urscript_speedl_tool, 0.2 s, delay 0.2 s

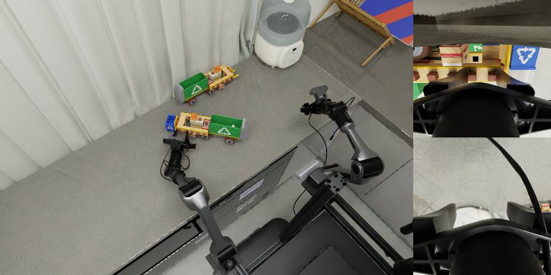R 505 1104 855, -16 74 65, -97 0 -24, 77. L -122 1233 787, 21 0 98, -98 1 21, 45. Camera 1302, 0 85 52, 100 0 0

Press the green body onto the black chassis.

speedl(in_tool([0.000, 0.000, 0.000, 0.00, 0.00, 0.00]), a=5) # right
rq_move(21) # right
speedl(in_tool([0.003, 0.002, 0.001, 0.00, 0.00, -0.01]), a=5) # left
rq_move(255) # left
